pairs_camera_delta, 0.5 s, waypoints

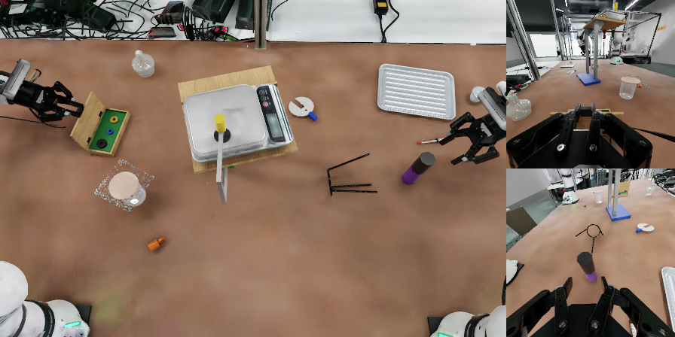R 538 -45 988, -68 51 53, -19 -82 55, 64. L -529 -177 1080, 94 29 17, -20 89 -40, 27. Camera 1023, -1 -42 -91

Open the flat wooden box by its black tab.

R: position x=+8 y=+23 z=+36 rotation rx=+4.0 ry=-10.9 rz=+11.8 grip=-1 | L: position x=-3 y=+4 z=-1 rotation rx=-0.8 ry=+1.6 rz=-0.3 grip=-22
